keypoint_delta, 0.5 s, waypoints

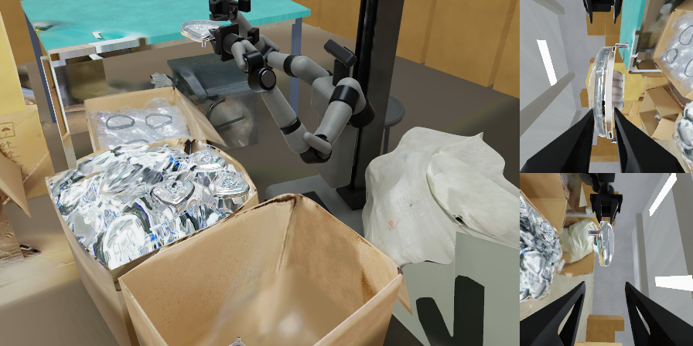R -156 517 1730, -18 1 -98, 1 -100 -1, 52. L -143 521 1506, -64 0 77, 1 100 1, 25. Camera 1514, 0 56 83, 100 0 0

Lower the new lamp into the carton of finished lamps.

R499501501499505501499496501 L554519405467510460454564450
